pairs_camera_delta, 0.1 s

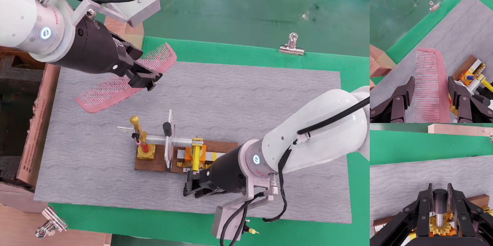R 16 146 780, -42 36 84, -91 -21 -36, 21. L -68 -101 650, 38 2 93, 63 73 -27, 52. Camera 990, 0 -34 -94

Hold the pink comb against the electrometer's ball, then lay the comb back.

R: position x=+0 y=+0 z=+0 rotation rx=+0.0 ry=+0.0 rz=+0.0 grip=-11 | L: position x=-13 y=-4 z=+25 rotation rx=+0.5 ry=-0.8 rz=-3.4 grip=-41
